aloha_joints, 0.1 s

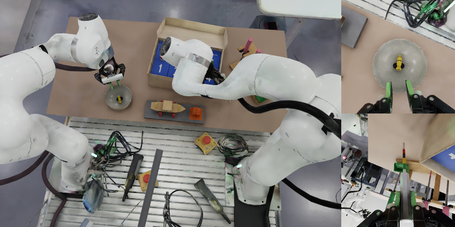R joints 53 -9 0 -130 -30 85 -60, 315 -220 189, 7 -72 -69, 86 40 -32, 19. L joints -20 -26 1 -152 -13 115 139, 297 253 104, -26 -14 -96, -49 87 0, 24. Camera -248 -25 1162, 37 1 -93, 8 -100 1
[-0.356, -0.450, 0.022, -2.648, -0.224, 2.001, 2.429, 0.29, 0.918, -0.157, -0.007, -2.262, -0.524, 1.492, -1.046, 0.23]

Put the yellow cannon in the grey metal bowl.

[-0.356, -0.450, 0.022, -2.648, -0.224, 2.001, 2.429, 0.28, 0.749, -0.172, -0.017, -2.209, -0.416, 1.462, -0.832, 0.00]
